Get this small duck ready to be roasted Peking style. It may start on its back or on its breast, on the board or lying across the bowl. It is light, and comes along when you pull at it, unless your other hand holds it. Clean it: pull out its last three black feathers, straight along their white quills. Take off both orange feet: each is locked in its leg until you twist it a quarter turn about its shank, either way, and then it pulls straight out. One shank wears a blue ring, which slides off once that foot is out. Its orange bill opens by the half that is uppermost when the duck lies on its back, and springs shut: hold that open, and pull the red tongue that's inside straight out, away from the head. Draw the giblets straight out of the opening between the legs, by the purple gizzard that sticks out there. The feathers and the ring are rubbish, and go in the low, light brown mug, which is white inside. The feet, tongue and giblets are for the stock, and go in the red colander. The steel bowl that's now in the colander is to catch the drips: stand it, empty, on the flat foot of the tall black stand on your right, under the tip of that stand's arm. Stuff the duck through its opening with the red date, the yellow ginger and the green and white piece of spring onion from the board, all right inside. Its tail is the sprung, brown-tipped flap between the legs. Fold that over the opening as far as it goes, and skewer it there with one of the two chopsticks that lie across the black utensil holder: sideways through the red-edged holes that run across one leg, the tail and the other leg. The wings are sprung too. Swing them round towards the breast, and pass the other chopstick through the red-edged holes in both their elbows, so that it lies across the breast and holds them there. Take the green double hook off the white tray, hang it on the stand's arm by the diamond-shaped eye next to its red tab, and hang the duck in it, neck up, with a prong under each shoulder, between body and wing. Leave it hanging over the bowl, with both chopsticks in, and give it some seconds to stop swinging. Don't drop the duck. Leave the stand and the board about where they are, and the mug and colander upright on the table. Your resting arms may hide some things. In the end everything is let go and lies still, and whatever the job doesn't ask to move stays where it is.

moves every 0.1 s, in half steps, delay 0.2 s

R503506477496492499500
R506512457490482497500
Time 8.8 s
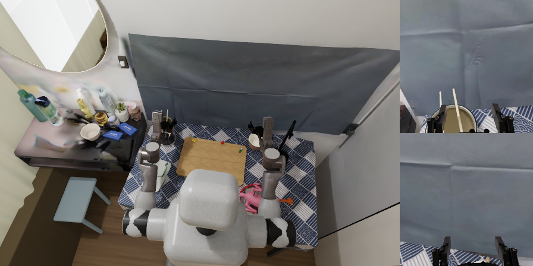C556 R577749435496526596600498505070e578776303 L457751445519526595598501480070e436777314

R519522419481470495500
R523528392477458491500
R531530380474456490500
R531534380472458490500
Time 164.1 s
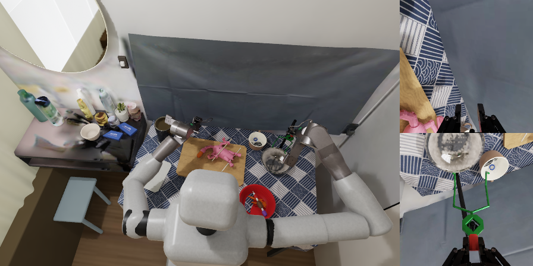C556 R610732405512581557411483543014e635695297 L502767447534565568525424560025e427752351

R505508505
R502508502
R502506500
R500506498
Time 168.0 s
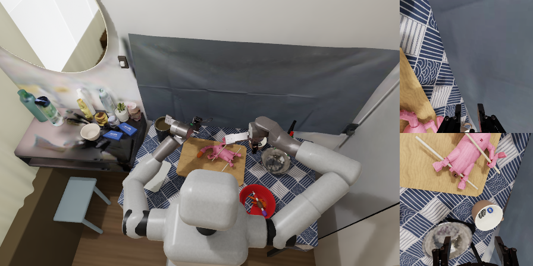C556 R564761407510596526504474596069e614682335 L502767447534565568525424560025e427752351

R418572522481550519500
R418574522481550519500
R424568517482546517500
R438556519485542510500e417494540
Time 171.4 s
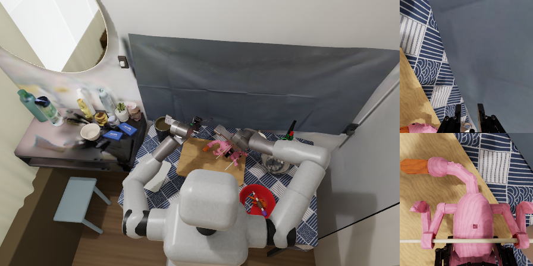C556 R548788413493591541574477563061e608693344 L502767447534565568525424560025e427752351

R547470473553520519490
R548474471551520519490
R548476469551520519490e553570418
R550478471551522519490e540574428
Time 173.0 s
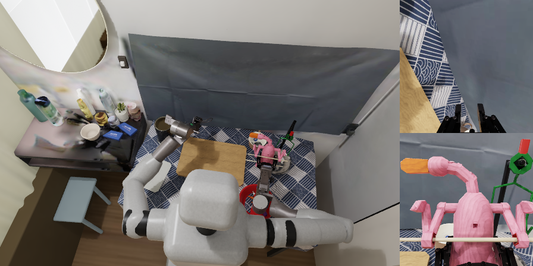C556 R595771393536502593593496464061e630735293 L502767447534565568525424560025e427752351

R533508477495512509490
R505500495
R500496500
R498494502
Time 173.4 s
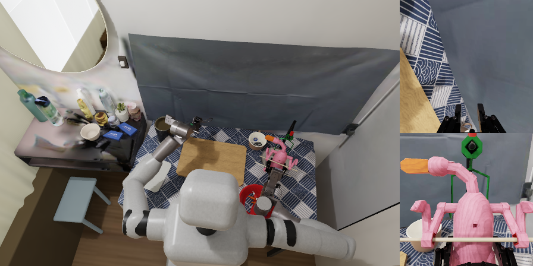C556 R601773389544508589590500456061e629737284 L502767447534565568525424560025e427752351

R498492502
R498492502
R500492502
R500492502
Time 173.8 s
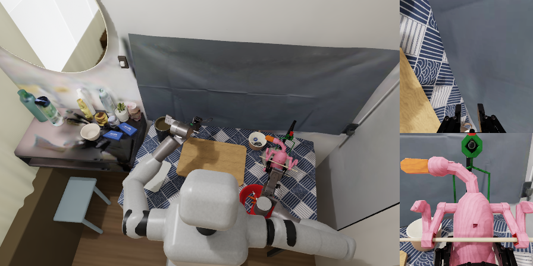C556 R601773388544508589590500456061e629737284 L502767447534565568525424560025e427752351

R500492502
R500492502
R500492502
R500496502
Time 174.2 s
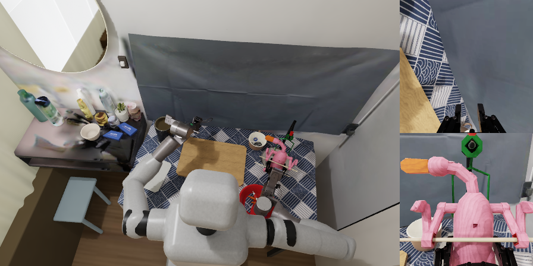C556 R601773389544508589590500456061e629737284 L502767447534565568525424560025e427752351

hold
hold
hold
hold
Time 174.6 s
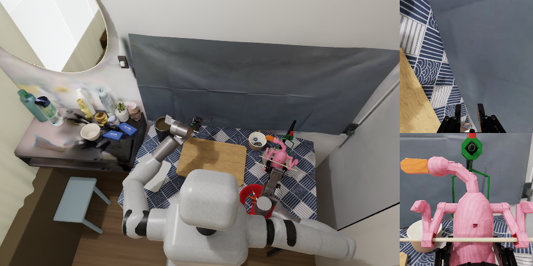C556 R601772389544507589590501456061e629737284 L502767447534565568525424560025e427752351

hold
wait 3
R506498511505500495490
R511496523511500492490
R518498528511500492490
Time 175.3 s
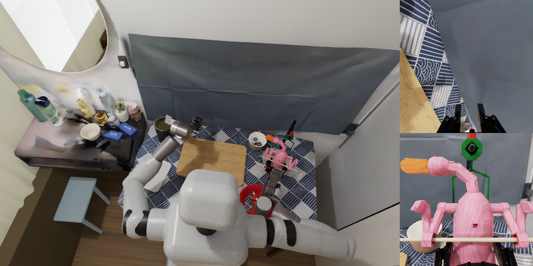C556 R602772390544504590590500456061e628739284 L502767447534565568525424560025e427752351

R518500530511498494490e481532482
R516504530508500497490e476536477
R519518519
R512524514496502501490
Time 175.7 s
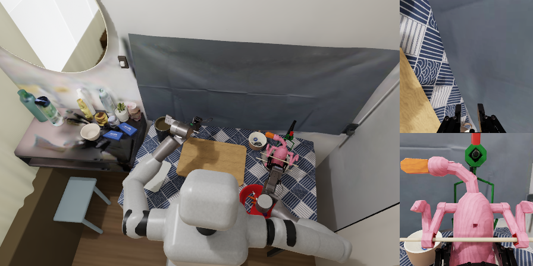C556 R604771396543496590590500457061e626742283 L502767447534565568525424560025e427752351

R508522513
R506518513496500503490e482524484
R506516511e481524481
R511512506
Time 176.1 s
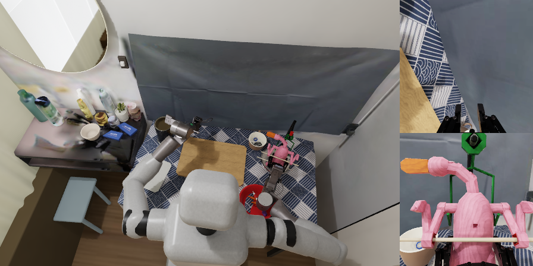C556 R605776399542499591591499458061e623746282 L502767447534565568525424560025e427752351

R507508509
R503504506
R500502502e495506495
R500500502
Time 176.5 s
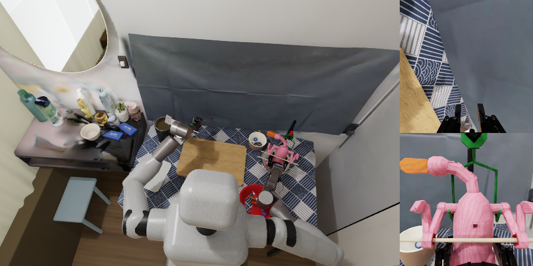C556 R607777400543500590590499457061e621749280 L502767447534565568525424560025e427752351

hold
hold
hold
hold
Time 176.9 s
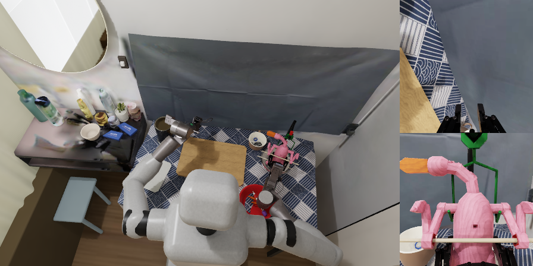C556 R607777400543499590590499457061e621750280 L502767447534565568525424560025e427752351

R502506502498500500509
R503510506
R505510509
R506506515
R509504517e485516496
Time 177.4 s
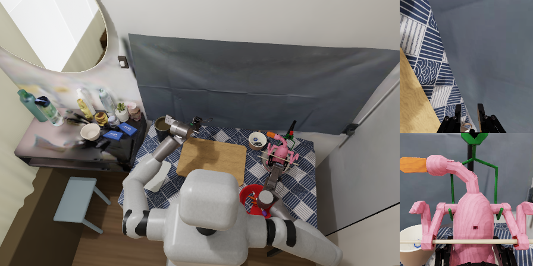C556 R608778401543500590590499457061e620751280 L502767447534565568525424560025e427752351

R509504517e485518496
R510502513
R508504513
R505502509
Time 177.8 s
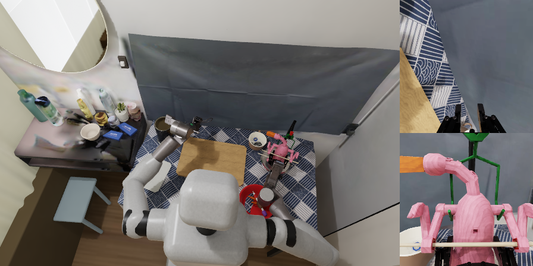C556 R609779405543500590590499457061e618753280 L502767447534565568525424560025e427752351

R505502503
hold
hold
hold
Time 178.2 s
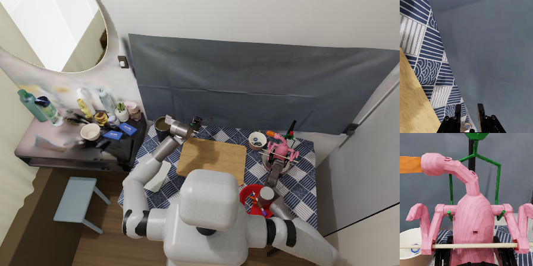C556 R609779406543500590590499457061e618753281 L502767447534565568525424560025e427752351

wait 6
R498500500500500500514
R498500500500500500509
R498500500500500500506
hold
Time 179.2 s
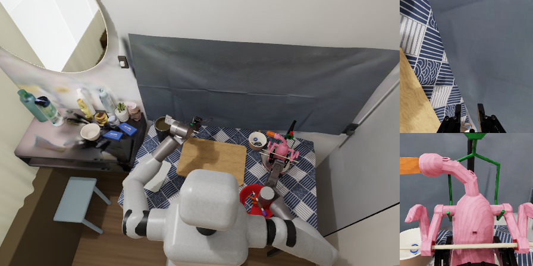C556 R610779406543500590590499457068e618753281 L502767447534565568525424560025e427752351

R490502485
R484502470
R473502453
R470500444
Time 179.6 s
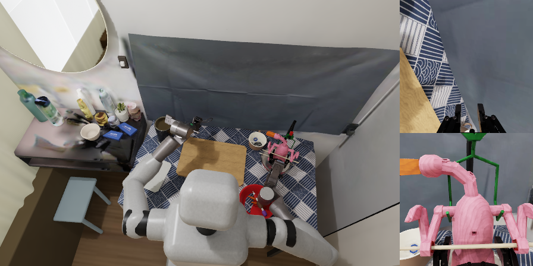C556 R609779403544500590590499456069e618753279 L502767447534565568525424560025e427752351

R464496432e492492447
R461492425e487492437
R471496438
R480498456
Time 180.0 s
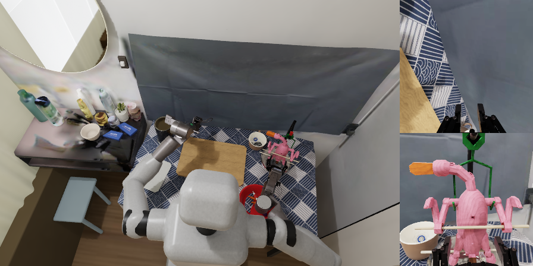C556 R603777391543499590590499457069e618751273 L502767447534565568525424560025e427752351

R491496479
R495498493e489504481
Re488506484
hold
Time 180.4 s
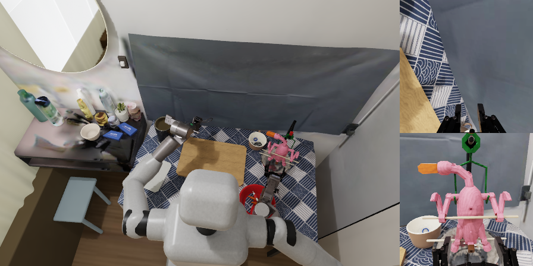C556 R600777386543500590590499457069e617750268 L502767447534565568525424560025e427752351

hold
hold
hold
hold
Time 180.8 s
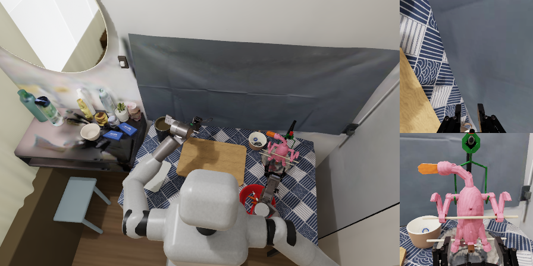C556 R600777385543500590590499457069e616750266 L502767447534565568525424560025e427752351

hold
hold
hold
hold
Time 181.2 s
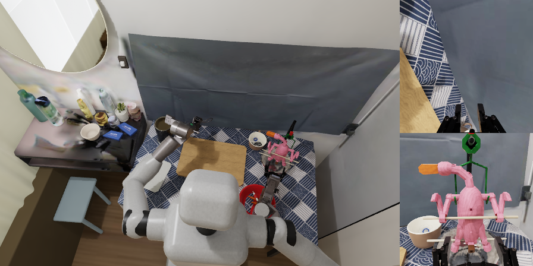C556 R600777385543500590590499457069e616750266 L502767447534565568525424560025e427752351

hold
hold
hold
hold
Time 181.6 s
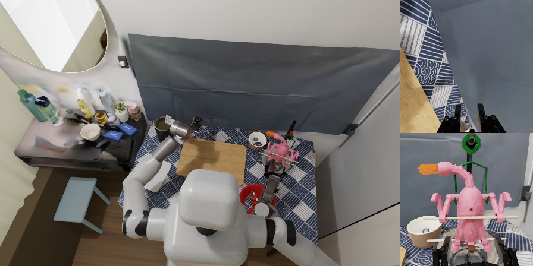C556 R600777385543500590590499457069e616750266 L502767447534565568525424560025e427752351

hold
hold
hold
hold
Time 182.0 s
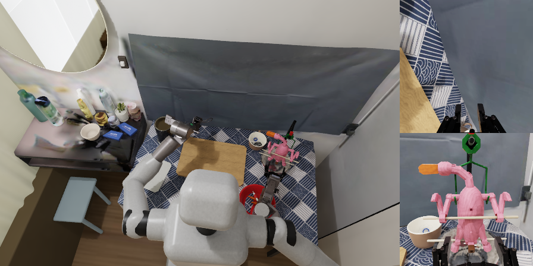C556 R600777385543500590590499457069e616750266 L502767447534565568525424560025e427752351

hold
hold
hold
hold
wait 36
done
